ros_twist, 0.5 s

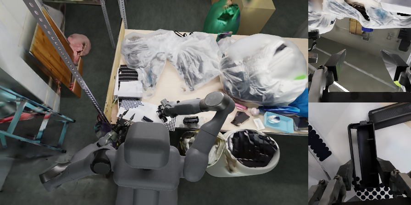R 434 -71 57, 19 17 -97, 61 -80 -2, 42. L 397 174 168, 87 -50 0, 49 86 -12, 62. Camera -109 -20 1342, 46 2 -89, 9 -100 2

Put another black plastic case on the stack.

right_twist: {linear: {x: 0.017, y: -0.112, z: 0.060}, angular: {x: -0.02, y: -0.02, z: 0.57}}
right_gripper: {position: 0.031}
left_twist: {linear: {x: 0.000, y: 0.000, z: 0.000}, angular: {x: 0.00, y: 0.00, z: 0.00}}
left_gripper: {position: 0.063}
